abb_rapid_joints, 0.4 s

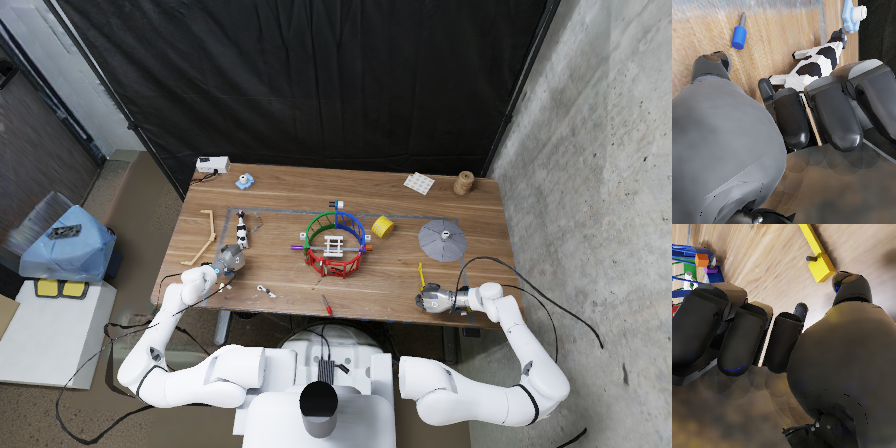R joints -93 -80 12 -100 -120 20 -56, 374 -346 43, 75 7 -66, 10 -99 2, 38, tips -75 -139 230, -71 -186 231, -31 -138 134, -12 -143 127, 7 -146 125. L joints 78 66 -2 -100 102 -22 14, 489 442 43, 54 54 -64, 71 -70 0, 35, tips -54 148 220, -53 193 221, -18 147 127, 0 153 117, 17 159 112. Camera -125 -11 1378, 51 2 -86, 5 -100 1
T_ROB_R: MoveAbsJ [-93.2,-80.2,11.5,-99.7,-120.4,19.7,-55.5], vmax, fine, tool0;
T_ROB_R: g_MoveTo 37.5;
T_ROB_R: Set_thumb [-75.0,-139.3,230.5];
T_ROB_R: Set_index [-71.2,-186.1,231.1];
T_ROB_R: Set_middle [-30.6,-137.6,134.4];
T_ROB_R: Set_ring [-12.2,-142.6,127.0];
T_ROB_R: Set_little [6.6,-146.0,125.4];
T_ROB_L: MoveAbsJ [77.6,66.1,-2.4,-100.4,101.6,-22.4,14.0], vmax, fine, tool0;
T_ROB_L: g_MoveTo 35.0;
T_ROB_L: Set_thumb [-53.9,148.1,220.3];
T_ROB_L: Set_index [-53.3,193.2,221.1];
T_ROB_L: Set_middle [-17.8,147.0,126.6];
T_ROB_L: Set_ring [-0.4,153.0,117.1];
T_ROB_L: Set_little [17.2,158.9,112.1];

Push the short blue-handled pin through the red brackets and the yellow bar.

T_ROB_R: MoveAbsJ [-97.0,-78.3,16.6,-101.2,-122.2,21.5,-56.3], vmax, fine, tool0;
T_ROB_R: g_MoveTo 40.8;
T_ROB_R: Set_little [6.6,-146.2,125.3];
T_ROB_L: g_MoveTo 37.1;
T_ROB_L: Set_thumb [-53.8,148.7,220.2];
T_ROB_L: Set_index [-53.0,192.4,221.0];
T_ROB_L: Set_ring [-0.4,152.9,117.3];
